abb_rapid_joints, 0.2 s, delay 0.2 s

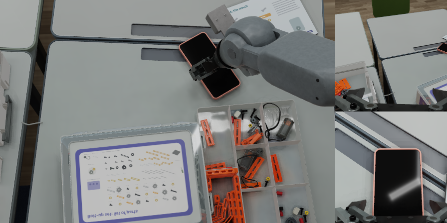R joints 28 75 -96 61 122 -36 12, 636 -50 19, 27 15 -95, 47 -88 0, 96. L joints 136 -49 -111 -124 -58 30 44, 304 438 322, 76 -31 -57, -39 -92 -1, 101. Camera 117 82 1223, 32 -2 -95, -6 -100 0
T_ROB_R: MoveAbsJ [28.4,74.8,-96.2,60.9,122.2,-36.1,12.5], vmax, fine, tool0;
T_ROB_R: g_MoveTo 95.7;
T_ROB_L: MoveAbsJ [136.0,-49.0,-111.3,-123.7,-58.1,30.3,44.4], vmax, fine, tool0;
T_ROB_L: g_MoveTo 101.0;

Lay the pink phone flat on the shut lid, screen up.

T_ROB_R: MoveAbsJ [28.6,76.4,-98.8,59.2,123.4,-35.0,10.8], vmax, fine, tool0;
T_ROB_R: g_MoveTo 55.3;
